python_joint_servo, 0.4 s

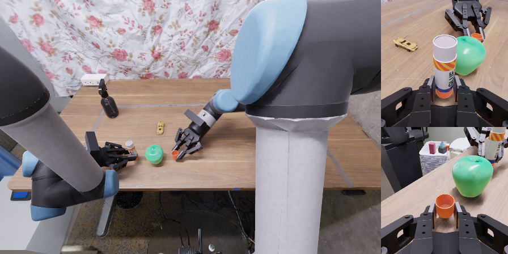R joints -176 -55 103 -92 -46 -145, 429 88 35, -56 66 -51, 77 64 -1, 25. L joints -167 -56 143 -204 -146 59, 412 270 51, 42 -75 -50, -87 -49 1, 25. Camera 11 37 620, 69 0 -72, -2 -100 -1
right.servo_j([-3.065, -0.964, 1.792, -1.610, -0.797, -2.530])
right.gripper.move(0.025)
left.servo_j([-2.918, -0.973, 2.501, -3.561, -2.546, 1.023])
left.gripper.move(0.025)

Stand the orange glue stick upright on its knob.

right.servo_j([-3.068, -0.944, 1.797, -1.645, -0.797, -2.524])
right.gripper.move(0.000)
left.servo_j([-2.917, -0.910, 2.493, -3.622, -2.550, 1.023])
left.gripper.move(0.000)
